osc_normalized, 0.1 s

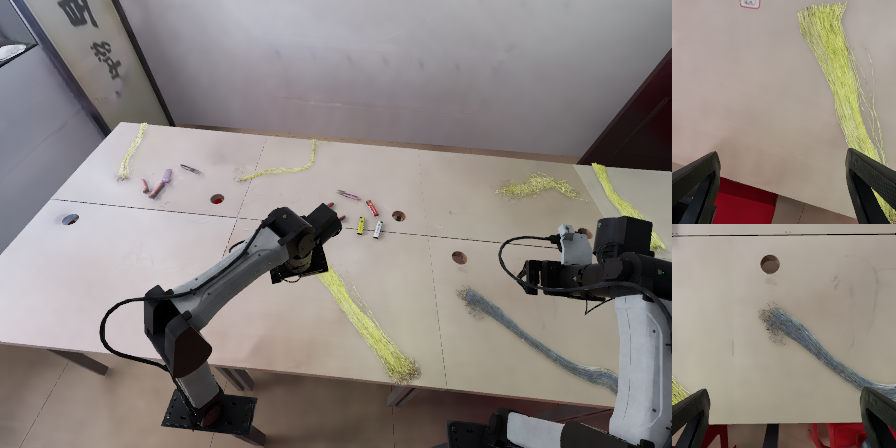R 275 -384 315, 47 0 -88, 0 -100 0, 98. L 294 162 223, 27 11 -96, 35 -93 0, 84. Camera -95 53 900, 63 3 -78, 9 -100 3

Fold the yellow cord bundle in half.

[0.000, 0.000, 0.000, 0.000, 0.000, 0.000, -1.00, 0.010, -0.145, -0.084, -0.010, 0.020, 0.065, -0.69]
